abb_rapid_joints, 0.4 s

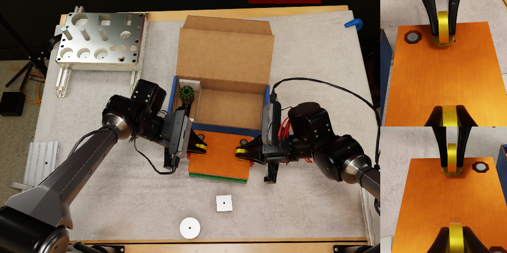R joints 27 77 -34 10 -45 -36, 236 -39 126, 9 84 -53, 99 -13 -4, 9. L joints -20 89 -54 49 50 71, 249 57 127, -16 -76 -63, -99 16 6, 9. Camera 11 33 853, 37 6 -93, 0 -100 -7
T_ROB_R: MoveAbsJ [27.2,77.1,-33.9,10.2,-44.8,-35.7], vmax, fine, tool0;
T_ROB_R: g_MoveTo 8.7;
T_ROB_L: MoveAbsJ [-20.3,89.4,-54.4,49.4,49.9,71.2], vmax, fine, tool0;
T_ROB_L: g_MoveTo 8.8;

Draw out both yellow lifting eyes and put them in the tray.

T_ROB_R: MoveAbsJ [26.6,74.9,-35.7,10.8,-45.8,-35.7], vmax, fine, tool0;
T_ROB_R: g_MoveTo 0.0;
T_ROB_L: MoveAbsJ [-19.8,87.3,-56.3,49.7,51.0,70.9], vmax, fine, tool0;
T_ROB_L: g_MoveTo 0.0;
